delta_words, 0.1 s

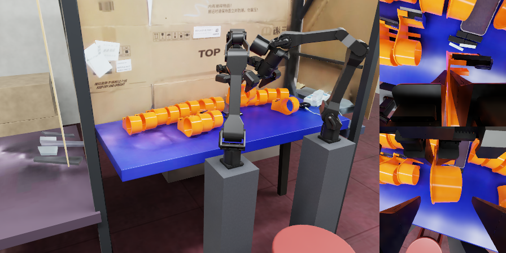R 269 394 1270, -34 85 40, 76 -1 65, 86. L 193 430 1321, -1 100 -3, 76 3 65, 2. Camera 573, 0 41 91, 100 1 0

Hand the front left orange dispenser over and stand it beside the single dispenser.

R left 7 down 16 away 6 cw 1 L right 0 close 2
